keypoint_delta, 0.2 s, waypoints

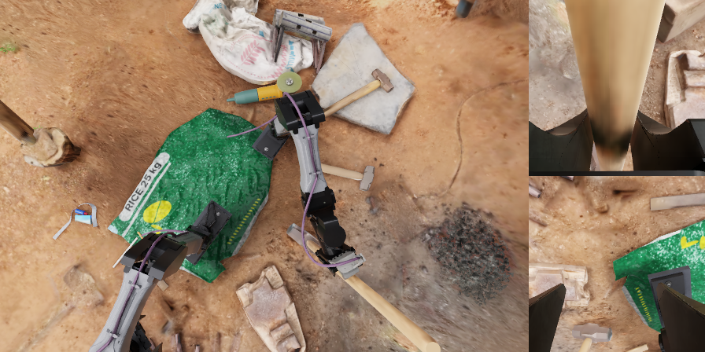R -327 847 -303, -16 98 -12, -60 0 80, 87. L 221 859 -137, 40 31 -86, -89 -8 -44, 29. Camera 1160, 0 98 17, 100 0 0

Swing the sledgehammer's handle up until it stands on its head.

R500500500503500496497500503 L479511512575488533519482515
